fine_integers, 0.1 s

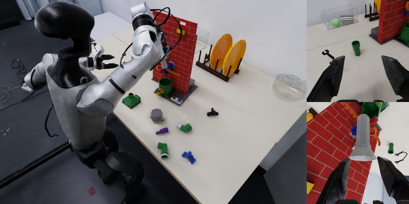R 354 1 256, 51 22 -83, -76 56 -32, 43. L 262 231 120, 95 -19 -26, -23 -96 -14, 59. Camera -118 -534 683, 44 54 -72, 77 -64 0
35396,129,25645,-12457,22294,-846,4252,26152,23131,11956,24296,-4177,18958,5869

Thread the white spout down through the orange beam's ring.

35856,4409,24013,-13349,21704,-99,17,26150,23112,11942,24306,-4172,18948,5954
